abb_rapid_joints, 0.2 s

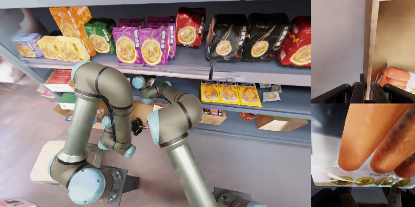R joints 123 -20 54 -175 -116 20, 797 248 14, 81 3 -59, -4 100 0, 60. L joints 73 -34 149 -233 -114 74, 376 219 -117, 29 -50 -81, 94 0 34, 7. Camera 71 0 761, 51 16 -85, 17 -98 -9
T_ROB_R: MoveAbsJ [123.4,-19.7,54.3,-174.7,-115.6,20.3], vmax, fine, tool0;
T_ROB_R: g_MoveTo 59.5;
T_ROB_L: MoveAbsJ [73.1,-33.7,148.8,-232.6,-113.8,73.5], vmax, fine, tool0;
T_ROB_L: g_MoveTo 7.0;

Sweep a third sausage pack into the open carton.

T_ROB_R: MoveAbsJ [124.1,-21.3,57.0,-175.5,-116.1,20.9], vmax, fine, tool0;
T_ROB_R: g_MoveTo 59.2;
T_ROB_L: g_MoveTo 0.1;
